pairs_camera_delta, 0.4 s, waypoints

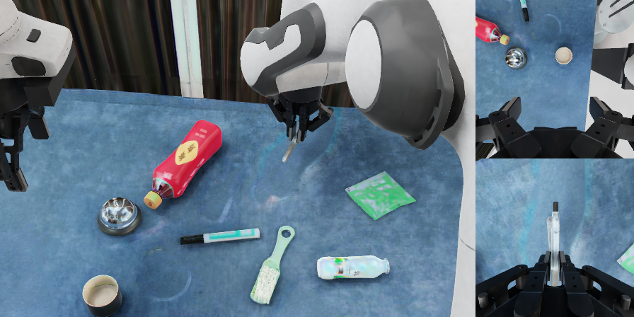R 116 -52 1048, 1 67 74, 91 30 -29, 10. L -266 1 684, 0 69 72, -5 72 -69, 85. Camera 815, 0 -68 -73

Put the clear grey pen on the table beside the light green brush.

R: position x=-71 y=+98 z=-112 rotation rx=-0.9 ry=-0.7 rz=+0.3 grip=-10
